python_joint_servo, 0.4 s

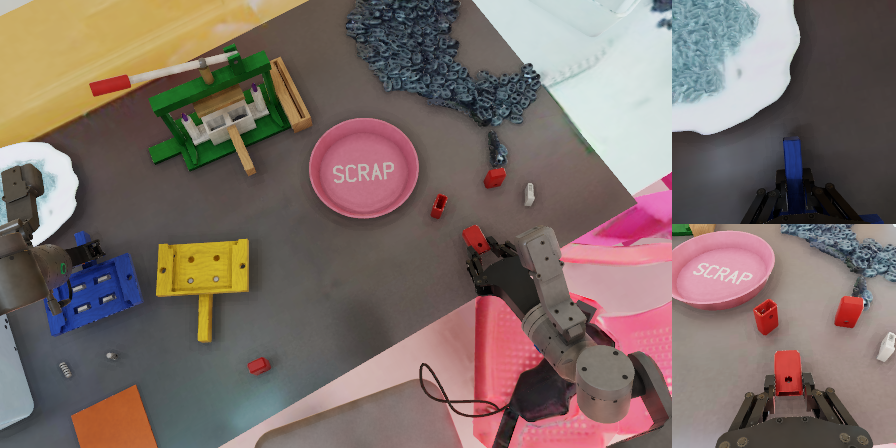R joints -47 12 15 -128 14 23 10, 336 -287 37, 86 10 -50, 12 -99 0, 25. L joints -65 51 77 -86 -124 42 54, 528 276 33, 39 2 -92, 4 -100 0, 15. Camera 168 -52 855, 32 -5 -95, -32 -95 -6
right.servo_j([-0.827, 0.218, 0.254, -2.227, 0.248, 0.407, 0.182])
right.gripper.move(0.025)
left.servo_j([-1.129, 0.881, 1.351, -1.499, -2.164, 0.730, 0.938])
left.gripper.move(0.015)

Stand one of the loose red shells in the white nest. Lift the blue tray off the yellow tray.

right.gripper.move(0.000)
left.servo_j([-1.115, 0.875, 1.357, -1.486, -2.139, 0.710, 0.917])
left.gripper.move(0.036)
